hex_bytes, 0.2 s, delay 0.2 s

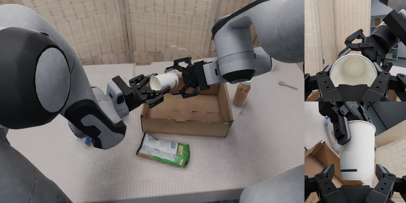R 48 581 595, -85 47 23, -23 -73 64, 76. L 12 558 568, 83 -3 56, 56 0 -83, 67. Camera 825, -3 76 65, 100 3 0

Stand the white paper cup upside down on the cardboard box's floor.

7FF80282C8008008001B28137FD806800800800363
